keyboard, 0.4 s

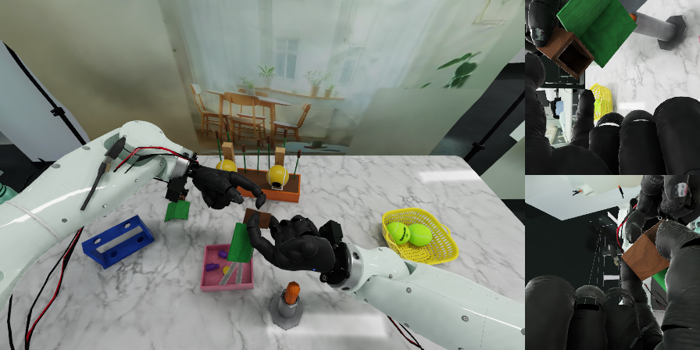R -1 358 223, -70 19 69, 56 75 36, 33, tips 1 -120 200, 0 -164 191, -10 -130 105, 7 -131 92, 23 -123 99. L -34 370 251, 62 -11 -77, 54 78 33, 50, tips -37 113 208, -40 180 193, -21 130 100, -12 126 85, 11 123 92. Camera 611, 0 74 68, 100 0 0

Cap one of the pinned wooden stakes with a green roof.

R> x33 L> a6 f1 w5 e1 z3
